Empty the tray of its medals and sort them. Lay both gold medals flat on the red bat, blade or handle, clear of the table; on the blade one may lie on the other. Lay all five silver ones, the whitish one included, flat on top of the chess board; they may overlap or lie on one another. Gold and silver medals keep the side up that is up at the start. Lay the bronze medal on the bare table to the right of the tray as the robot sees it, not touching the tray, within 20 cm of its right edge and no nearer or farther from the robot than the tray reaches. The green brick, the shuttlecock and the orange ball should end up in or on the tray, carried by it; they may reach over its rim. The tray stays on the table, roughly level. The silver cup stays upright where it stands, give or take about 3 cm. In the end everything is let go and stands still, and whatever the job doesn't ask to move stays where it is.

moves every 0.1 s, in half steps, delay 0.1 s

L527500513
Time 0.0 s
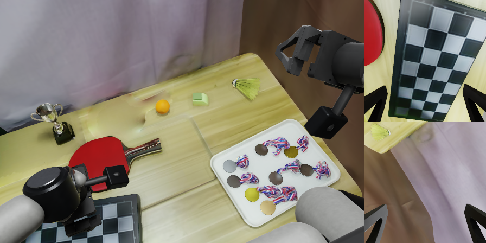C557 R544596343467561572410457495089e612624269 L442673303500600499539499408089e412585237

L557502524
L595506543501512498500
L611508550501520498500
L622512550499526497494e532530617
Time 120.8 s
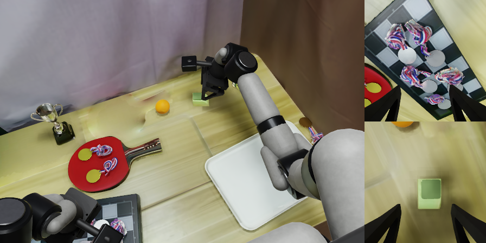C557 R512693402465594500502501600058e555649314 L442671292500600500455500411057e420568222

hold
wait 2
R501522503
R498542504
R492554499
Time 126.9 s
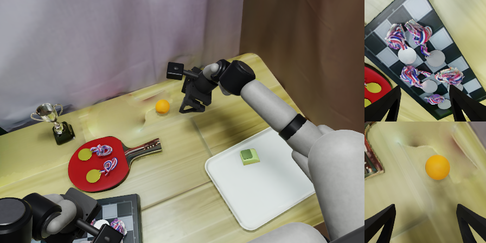C557 R493687390445583506512501599071e571643314 L442671292500600500455500411057e420568222

R450522521500502504500
R471512512
R487500505
R494492504
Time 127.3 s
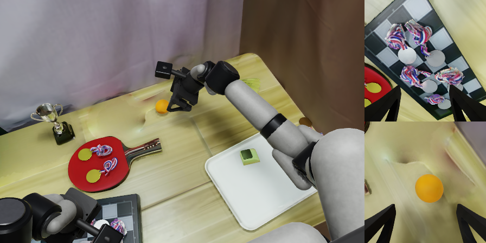C557 R487691392443582506513502599071e564644315 L442671292500600500455500411057e420568222

R497494503
R497496503
R497496501
R497496501
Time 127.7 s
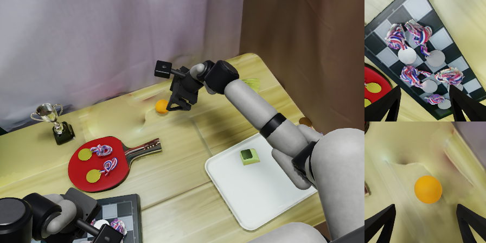C557 R486690392443582506513501599071e563644316 L442671292500600500455500411057e420568222

hold
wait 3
R490518504
R477536508
R475548503
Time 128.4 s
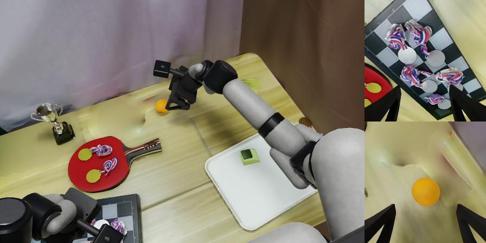C557 R485693394444582507513500599071e561645316 L442671292500600500455500411057e420568222

R477546499
R482536501
R485532500
R488520502
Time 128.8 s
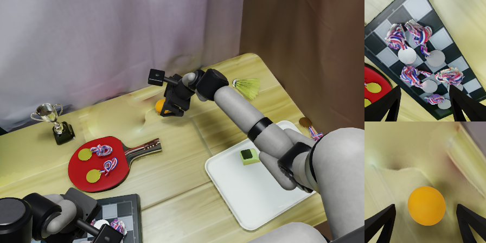C557 R481701394443582507513501599071e556646316 L442671292500600500455500411057e420568222

R493514501
R497506503502500501465
R499504502502500501465
R502502501500502500479
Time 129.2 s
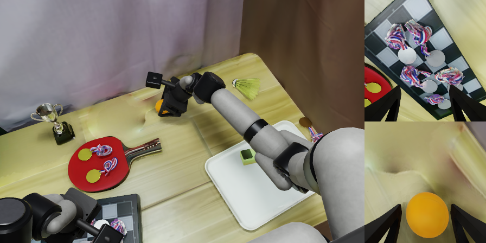C557 R479703394443582507512500599044e554646316 L442671292500600500455500411057e420568222

R503502499498502499492
R502500501500500500492
R503498499500500500492
R509480499
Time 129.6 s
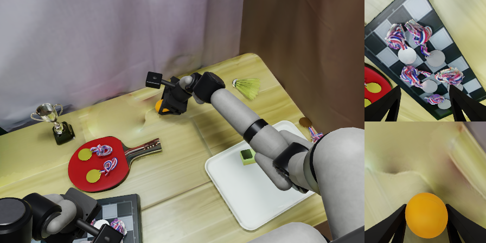C557 R479702394443582507513500599044e555646316 L442671292500600500455500411057e420568222

R516462498
R524454495
R533456494
R522474494
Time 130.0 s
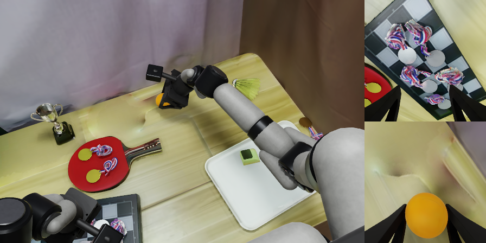C557 R481692394443582509513498599044e558645316 L442671292500600500455500411057e420568222

R510494496
R504504495
R504504495
R504504495
R504504495
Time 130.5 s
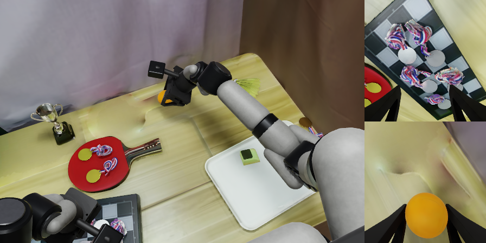C557 R482691394443582508512498599044e560645316 L442671292500600500455500411057e420568222

R503502497
hold
hold
hold
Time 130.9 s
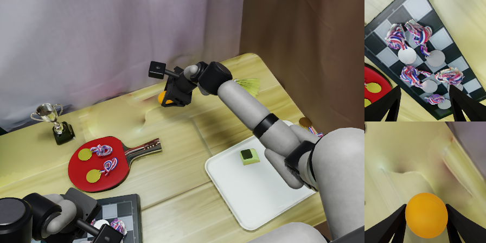C557 R482691393443582508512499599044e563645315 L442671292500600500455500411057e420568222

hold
R521482474500492500490
R543462449500486500490
R570466425501478498490
R584482407499474497490
R591500395497474497490
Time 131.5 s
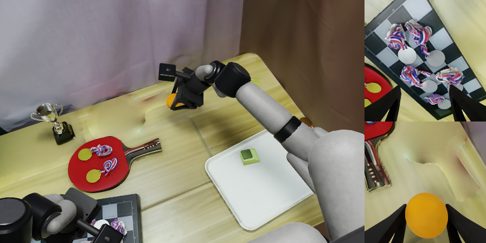C557 R493683380441581500498499600044e577644309 L442671292500600500455500411057e420568222

R590504392497474497490
R588512391499476497490
R585518388499476497490
R582536385495474496490
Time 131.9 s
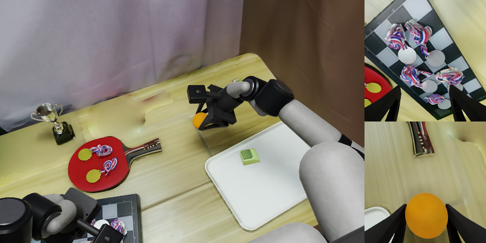C557 R511681361442581492482497598044e596643295 L442671292500600500455500411057e420568222

R581544384495472496490
R568556398494476498490
R553566409494478500490
R536568435496486500490
